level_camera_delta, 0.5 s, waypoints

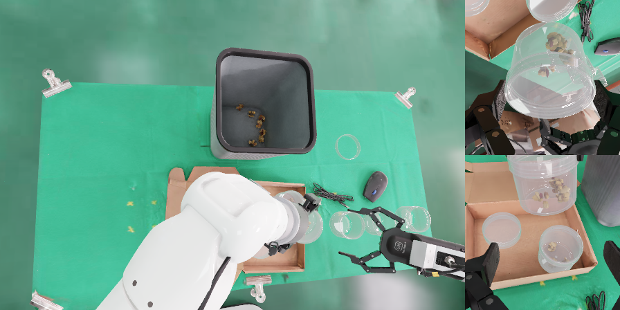R 407 649 -55, -81 53 25, 22 -11 97, 97. L 299 630 -38, 57 82 -7, 51 -29 81, 83. Camera 850, 21 96 18, 98 -21 0

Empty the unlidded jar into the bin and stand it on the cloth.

R462473512502474492500 L502501497499501500483
